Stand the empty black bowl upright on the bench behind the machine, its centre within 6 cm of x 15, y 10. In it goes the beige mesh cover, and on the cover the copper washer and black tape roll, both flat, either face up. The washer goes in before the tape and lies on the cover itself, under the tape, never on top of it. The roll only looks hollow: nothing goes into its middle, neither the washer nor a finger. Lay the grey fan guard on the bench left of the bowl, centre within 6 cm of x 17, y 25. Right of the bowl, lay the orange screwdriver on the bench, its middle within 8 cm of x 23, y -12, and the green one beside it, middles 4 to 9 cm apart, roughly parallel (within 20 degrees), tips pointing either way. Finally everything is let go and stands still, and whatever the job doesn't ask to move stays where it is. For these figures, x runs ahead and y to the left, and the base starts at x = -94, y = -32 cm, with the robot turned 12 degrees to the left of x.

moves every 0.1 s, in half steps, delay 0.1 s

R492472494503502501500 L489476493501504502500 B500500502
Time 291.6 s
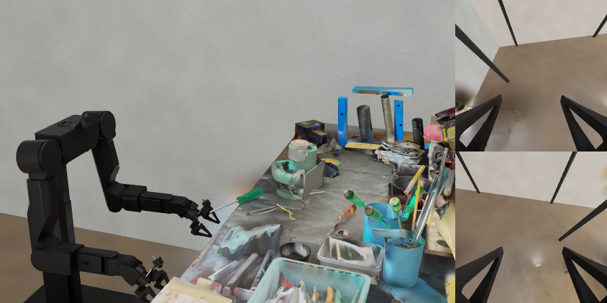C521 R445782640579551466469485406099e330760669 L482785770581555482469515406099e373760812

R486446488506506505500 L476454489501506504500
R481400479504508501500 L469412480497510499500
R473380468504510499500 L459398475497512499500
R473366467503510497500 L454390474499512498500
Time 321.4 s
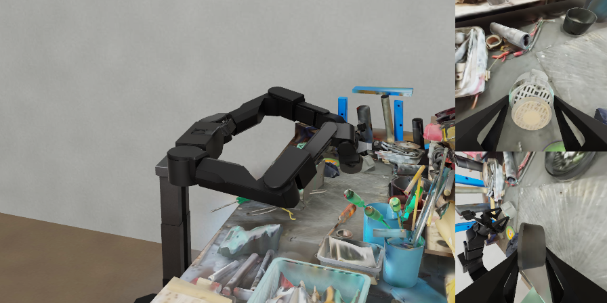C521 R605675690529573562491567426038e534663619 L628695749554567449432500427074e549648827

R526540558508494500500 L501494494
R528540551509496502500 L504492491
R522548540507498503500 L508492490
R515552529505500503500 L508490488
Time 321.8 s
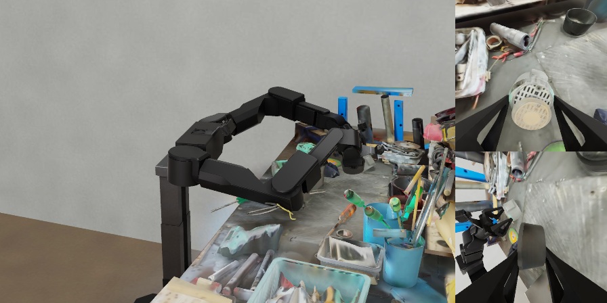C521 R611682703526569567495570429038e540670627 L629694748554567450432500427074e549648827

R505544511 L503494493
R502534502 L501496496
R500518498 L503502493510502510500
R500512498 L506510490519502520500
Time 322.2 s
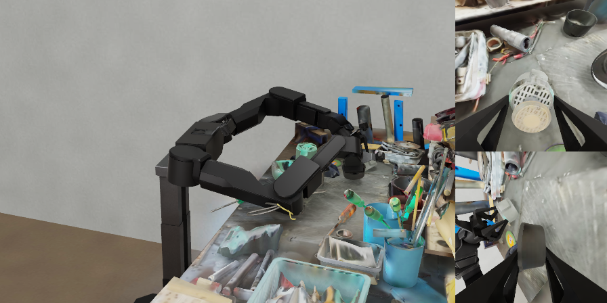C521 R611688705526569568494571430038e541674629 L629695748551571452432499427074e551646824

R500508498502500502540 L512506483523500521500
R500508498502500502540 L514512489526500523500
R499508496502500502540 L515514493524500525500
R499508496502500502530 L516512496524498525500
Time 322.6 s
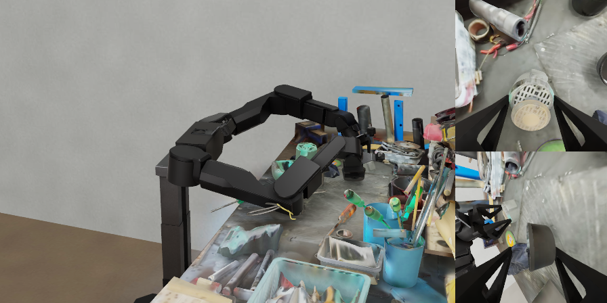C521 R611688706525569568495571430075e541675629 L630697745538585463431500428074e555643816

R500506498500500502518 L516510498526498525500
R500502500500500500507 L512510497526498525500e529498438
R499502488 L514508499526498523500e529500436
R497504478 L512512497522498526500
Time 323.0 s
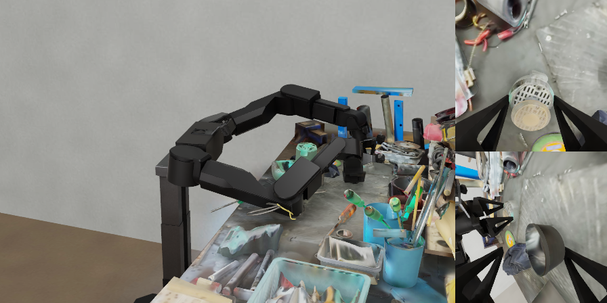C521 R611689706525568568495572430098e541675629 L631698745518597484431501428074e561640802

R498504472 L510522498517496519500
R497504468 L510530500510496510500
R495490470 L502532508506498507500
R490480476 L501528506e504498489
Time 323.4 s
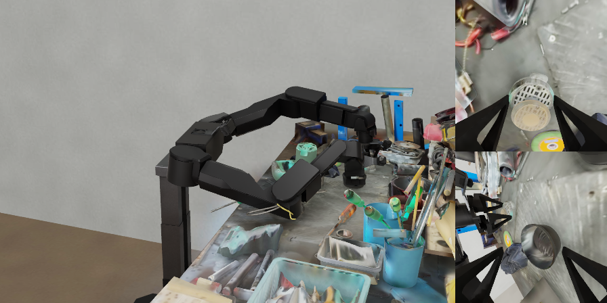C521 R611690699525569568493572430098e539676626 L633701744510599492432501427074e564640794

R489472480 L498524500e502496489
R491478490 L497518503
R492472494 L496514501502502502515
R491474496 L496514501502502502515
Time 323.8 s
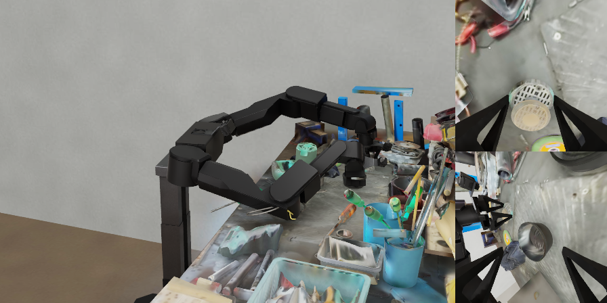C521 R611688696525569568493571430098e538675624 L633702744509599491432500426076e565640793

R492472492 L496514501502502502510
R492472492 L496514501
R492474494 L496514501
R492474494 L496512501
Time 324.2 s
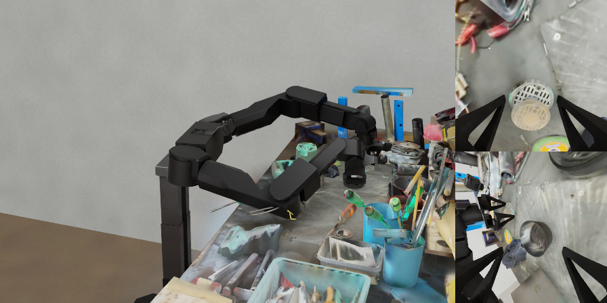C521 R610686695526569568493571430098e537673623 L633702744509599491432500427087e565640793

R491478496 L496512501
R493482497 L498512502
R492486502 L498512502
R493486504 L498512502
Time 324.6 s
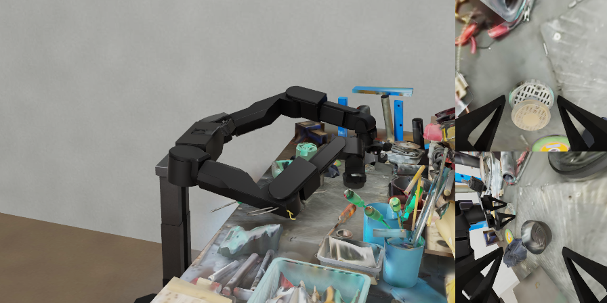C521 R610684694526569568493571430098e537672622 L633702744510599491432500427087e565640793

R493486504 L498512500
R493486504 L496512501
R496490501 L496512501
R496496499 L496512501
L496512501
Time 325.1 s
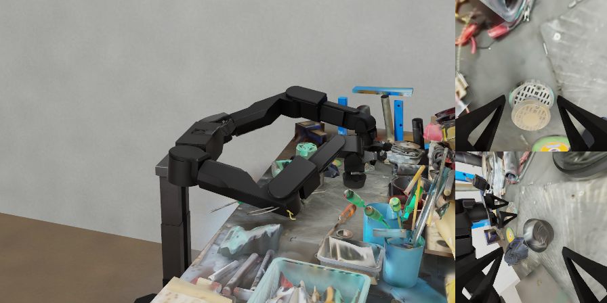C521 R609683694526569568494571430098e537672622 L633702744510599491432500427087e565640793

L496512501
L496512501
L496512501
L496512501
L496512501
R499486494495492497500 L496500501
R497472488490484492500 L496486501
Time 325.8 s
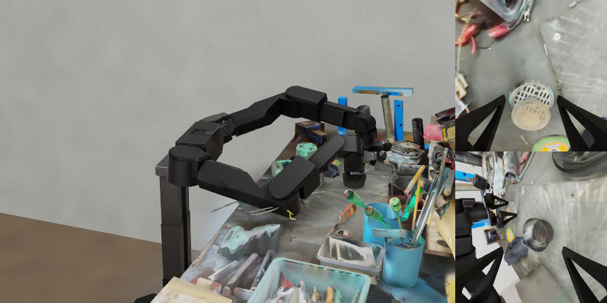C521 R608681695523569569497571430098e536669622 L633702744510599491432500427087e565640793

R502458473481482488495 L498478500
R505458460476480487495 L500470498
R508466455478482486492 L502474498
R508472453480482486492e479434490 L503476495
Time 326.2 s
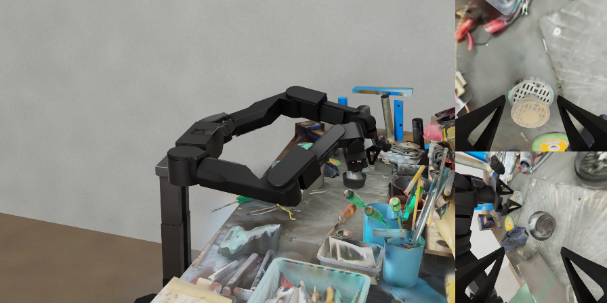C521 R605671691517575564519561423092e535660621 L632702745508599493431500427087e564640793

R504484448478480486492e476436487 L497480507495504497500
R501486434475480487492 L488482517495508495500
R500500428476480487492 L482480529495508495500
R499514426478480487492 L480482537495510495500
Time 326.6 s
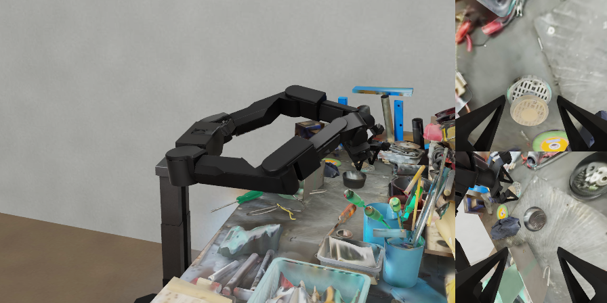C521 R603667682513582555542546422079e530650618 L630701746508599491428500431087e563639796

R496524421479480488492e469478472 L481484531495508495500
R496526419481482488492e467472473 L479486525495508497500
R493526415479484488492 L487484513497506497500
R492528420481482488492 L495486507
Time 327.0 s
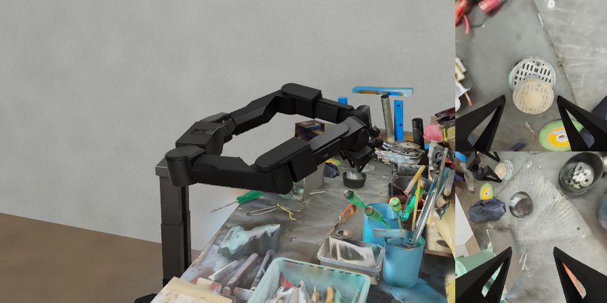C521 R601671671512587547558532425068e526647613 L627701751509599489425500434087e561639803

R492532422479480490492 L498494502
R492530420479482488492 L498504502
R491528418481484488492 L499512504
R490530422481484490492e475490481 L497514507
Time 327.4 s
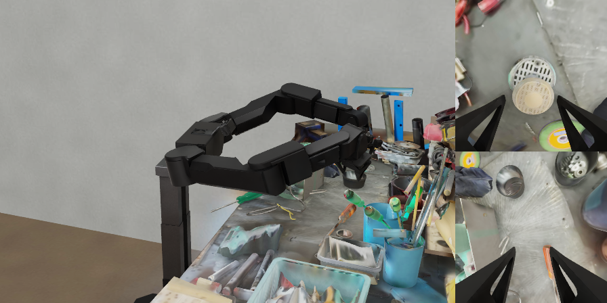C521 R597676656514592537576514436054e520645609 L627702751511599488424501435087e560639803

R498524445487492495494e485480495 L497512507
R498520457489496496500 L495508507
R495524462490494494500 L495508507
R495530458491494496500 L495508507
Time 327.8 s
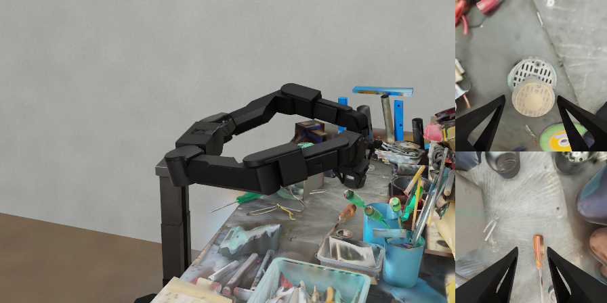C521 R596679649515594532581507442048e517643607 L627702751511599488424501435088e561639804

R494528464493496497500e487480499 L496508509
R499532476494498499500e493474506 L496508509
R494524473490500502500 L495508507
R496512484 L495508507
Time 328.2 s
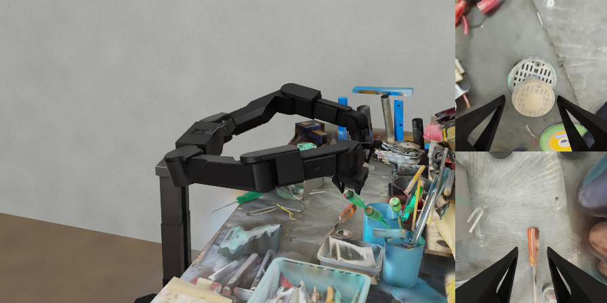C521 R594684643516595528583502444048e515641606 L627702751512598487424501435088e560639804

R496516484496498499500 L497508507
R495520487496496499500e496476509 L497508507
R495524487e496472511 L497508507
R494516483492500502500 L497508507
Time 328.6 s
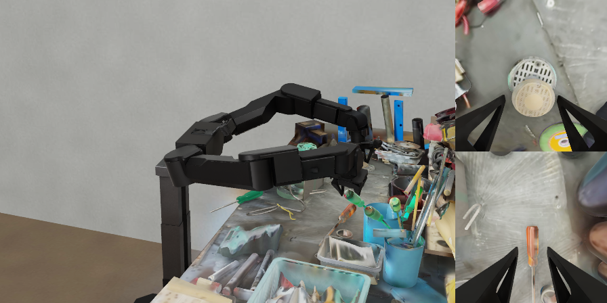C521 R594687640517595528584501445048e514639606 L627702751512598487424501435088e560639804

R497508497 L497508505
R497508497 L497508505
R499506496 L497508505
R501506494 L497508505
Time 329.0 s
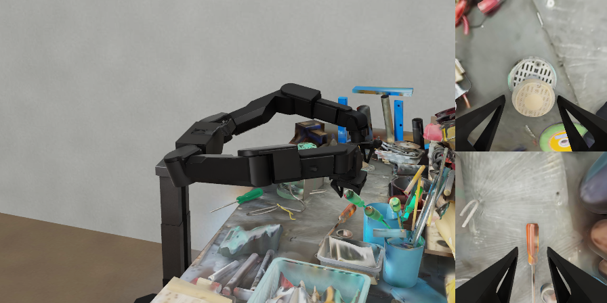C521 R593687641517595528584501446048e513637606 L627702751512598487424501435088e560639804

R501506494 L497508505
R501504496 L497508507
R501504496 L497508505
L497508505
L497508505
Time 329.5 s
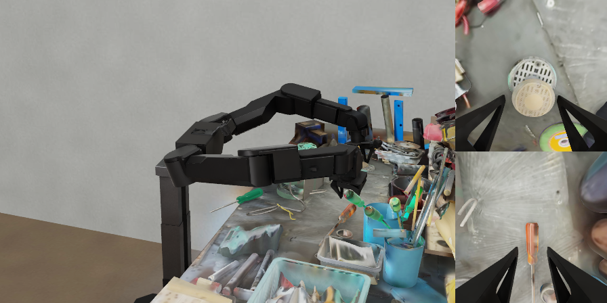C521 R593687641517595527584500446048e513638606 L627702751512598487424501435088e560639804

L497508505
L497508505
L497508505
L497508505
R494524493 L497510505500500502495
R489548486500502502500 L497510505500500502495
R485562489 L497510507502500502492
R489570496 L500510508502498502492
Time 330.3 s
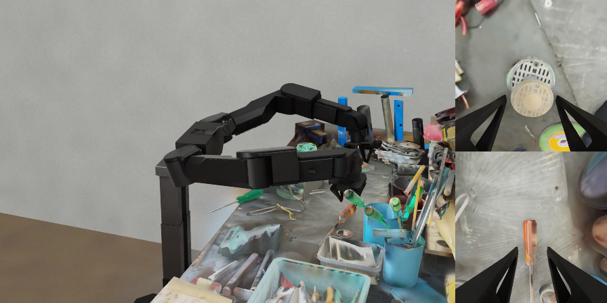C521 R593691638519595526584499445048e512639605 L627702750512598487424500435083e560639804

R491552506 L500510510502498502492
R494534508 L503510512502498502492
R497516505 L503510512502498502492
R497510505 L503510512502496502492
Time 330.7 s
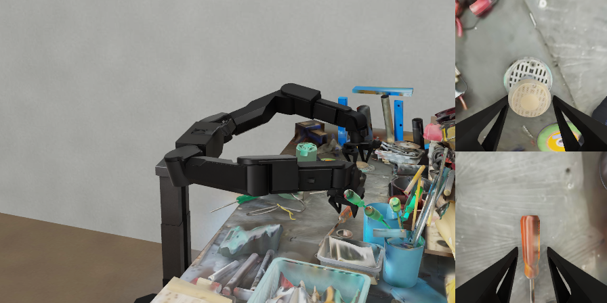C521 R592700638517595527584500445048e512643603 L626702749511599487423500436071e560639804

R497506503500500500495 L504482509502496502492
R497506503500500500495 L504456507500498502492
R497504505500500502492 L501434487500498500492
R497504505500500502492 L500418463497496497495
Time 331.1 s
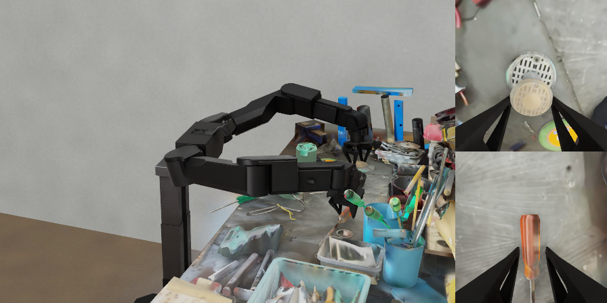C521 R592700637518595526583500445041e512643603 L625701752508599491425500434064e560638803

R499502506500500502492 L490424437497500497495
R499502506500500500492 L482444422500502498506
R499502504500500500492 L475456418500502500500
R498502502500498502492 L468456415500502502500e498460447
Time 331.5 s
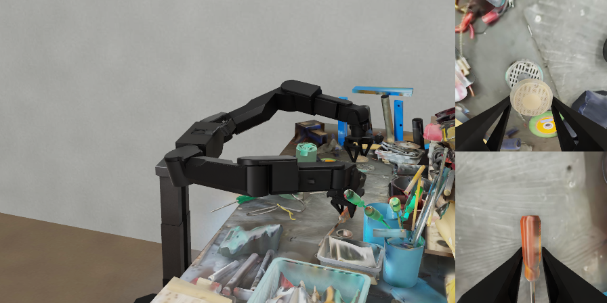C521 R592701638517595526583500445028e513643603 L623694744507600493428500430064e560634797

R500478500500500500492 L468452415500502502500e496460446
R502452498502502500492 L472454422506502499500
R504442499502500498495e494464512 L468462423502502502500
R511434495499502494495e493458516 L468462421502502502500
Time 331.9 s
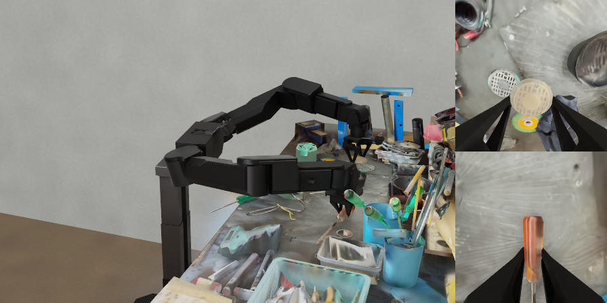C521 R590699639514595527584503445025e512642603 L619690732504600496430500429064e561630789

R511454495497502495506 L467464419502502502500
R508478500 L468468421500502502500
R504488499 L479470445
R503488497 L483472453498502498500
